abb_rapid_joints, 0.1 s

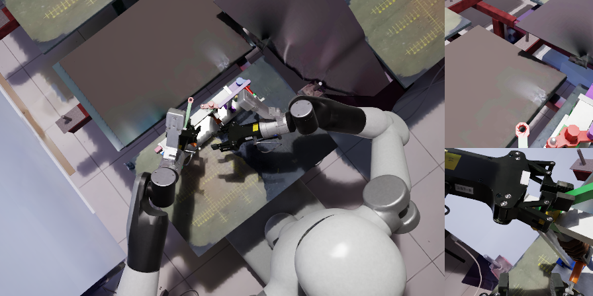R joints 35 42 -28 -121 108 48 -25, 422 7 236, 44 83 -35, 64 -56 -53, 39. L joints -98 47 86 -99 -99 51 3, 517 47 244, 47 -57 -68, -77 -64 1, 10. Camera 329 67 1302, 6 -5 -100, -63 -77 0
T_ROB_R: MoveAbsJ [34.8,42.3,-27.5,-121.0,107.9,48.0,-25.3], vmax, fine, tool0;
T_ROB_R: g_MoveTo 38.6;
T_ROB_L: MoveAbsJ [-98.2,47.3,85.8,-98.9,-99.0,51.2,2.7], vmax, fine, tool0;
T_ROB_L: g_MoveTo 9.6;

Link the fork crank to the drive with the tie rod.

T_ROB_R: g_MoveTo 38.5;
T_ROB_L: MoveAbsJ [-98.9,47.5,87.6,-95.0,-85.7,49.0,-16.9], vmax, fine, tool0;
T_ROB_L: g_MoveTo 0.0;
